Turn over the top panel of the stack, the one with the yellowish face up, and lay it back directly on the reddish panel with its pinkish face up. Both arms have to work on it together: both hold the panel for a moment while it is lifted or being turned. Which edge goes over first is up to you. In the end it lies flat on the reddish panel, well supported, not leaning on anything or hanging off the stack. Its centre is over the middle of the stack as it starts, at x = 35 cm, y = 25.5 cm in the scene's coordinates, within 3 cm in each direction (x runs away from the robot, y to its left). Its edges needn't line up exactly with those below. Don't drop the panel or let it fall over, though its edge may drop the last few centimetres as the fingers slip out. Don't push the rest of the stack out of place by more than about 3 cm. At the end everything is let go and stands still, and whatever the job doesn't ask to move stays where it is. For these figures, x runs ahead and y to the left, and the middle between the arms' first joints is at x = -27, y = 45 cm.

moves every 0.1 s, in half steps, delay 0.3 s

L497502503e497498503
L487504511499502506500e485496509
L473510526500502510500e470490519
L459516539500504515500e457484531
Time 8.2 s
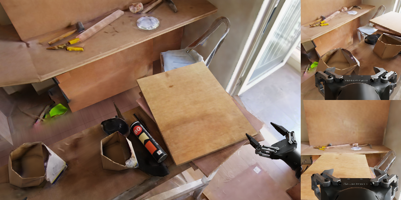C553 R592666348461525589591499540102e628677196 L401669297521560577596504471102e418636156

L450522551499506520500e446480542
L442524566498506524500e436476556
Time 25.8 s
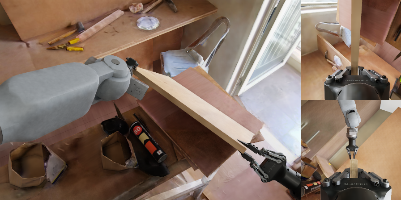C553 R561643321420486558550432553017e653632196 L486642392512566574450569448017e430552269

R513484507492500500490e494512492 L491480487494494507490
R515482508490498500490e493516494 L489478485494492509490e511488490
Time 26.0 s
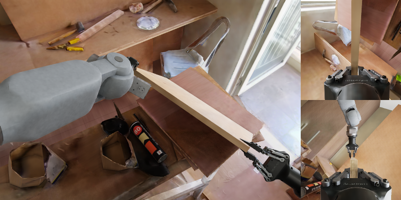C553 R563642322419488558550434556017e653631195 L486640390509567573450567445017e432550268

R513484507492500500490 L492482490496494507490
R510484509492500500490 L490484491495496505490
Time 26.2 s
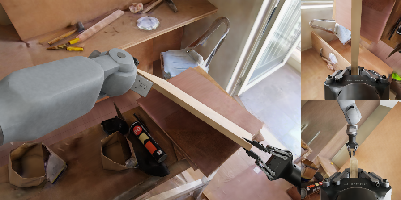C553 R563640322419489558550436558017e652630195 L485639389506570572450564442017e433548267

R510482511488498499490 L485482486492494506490
R508486510492498498490e502510507 L488484491495494505490
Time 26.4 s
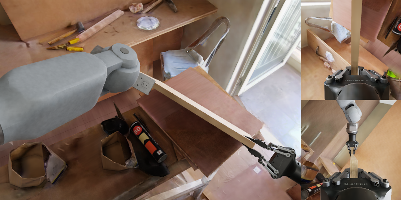C553 R564638322419491557550439561017e652632194 L484637387502571570450562439017e435547266

R507486512492498500490e504512509 L487486495495494505490
R505482512489498501490 L482484489492492506490
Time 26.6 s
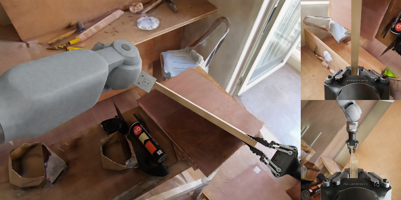C553 R565637323418494557549442564017e652631194 L483636385500573568451559436017e436547265

R504486509494498499490 L485486494495496505490
R501486511494498499490 L483488496495496505490
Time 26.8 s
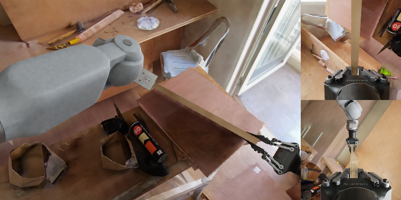C553 R565636324417496556549444567017e653632195 L482635384497575566452557433017e437545264

R499484514488496499490 L475488492490492506490
R500486510492498500490 L481490495493494504490e495504505
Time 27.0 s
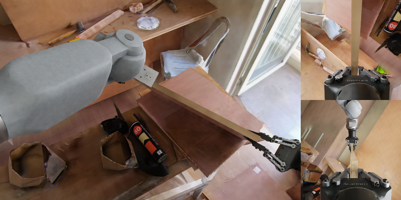C553 R565634324417497555548447570017e653632197 L481633383494577564452554431017e438545264

R496486509494498499490 L478492497495496505490e488508507
R491480510492496500490 L473494493491494504490
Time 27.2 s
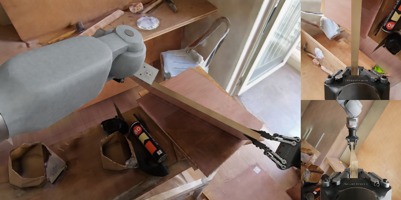C553 R565633325416500554547450572017e654632198 L480632382492579561453551428017e439544263

R494480509494496500490 L475492494493494504490
R492480508494496500490 L474492496493496504490
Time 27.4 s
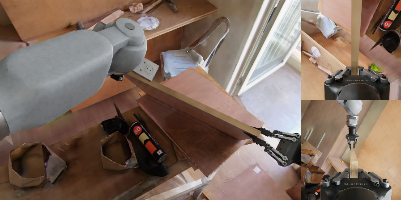C553 R565632326416501554547452574017e655631200 L478631381490580559454549426017e439544264

R487476509493496502490 L469492492490496506490
R487476509495496503490 L468492494490494506490
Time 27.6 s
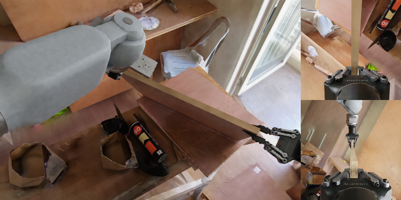C553 R564631327415503552546455577017e657630203 L476630380488582557455546424017e439544264

R495484505 L482496498495496503540e490508508
R500488502 L490500500500498502540e482512508
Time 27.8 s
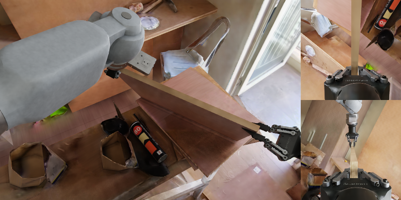C553 R563629328414505551545458579017e658630205 L474629379487583554455544422017e440544264

R500490500 L493512494498500501536
R500490500 L493520488493502502516
